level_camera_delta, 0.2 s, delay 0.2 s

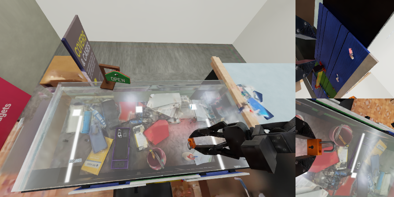R 209 411 60, -52 85 6, -30 -25 92, 34. L -163 557 -158, 63 31 71, 66 -69 -28, 43. Camera 656, 6 86 50, 100 -7 0

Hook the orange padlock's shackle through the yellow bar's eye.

R517495451496509514485 L474498496504504516501
